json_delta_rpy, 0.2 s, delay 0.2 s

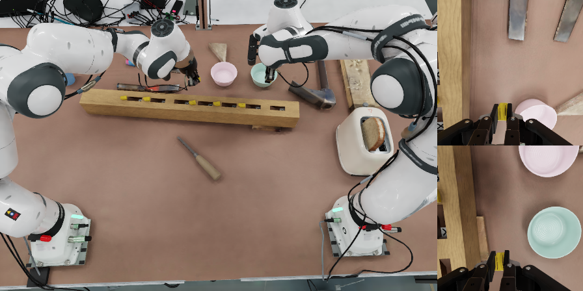R 532 -251 149, 0 -1 -100, 99 -14 1, 16. L 556 38 127, 21 -22 -95, 98 4 21, 16. Camera -200 -24 1073, 43 -2 -90, -3 -100 1

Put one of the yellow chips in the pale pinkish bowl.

{"right": {"position": {"x": 16.8, "y": -2.6, "z": -7.1}, "grip": 0.00}, "left": {"position": {"x": 14.4, "y": -19.0, "z": -5.7}, "rotation": {"roll": -1.4, "pitch": -1.6, "yaw": 0.8}, "grip": 0.00}}
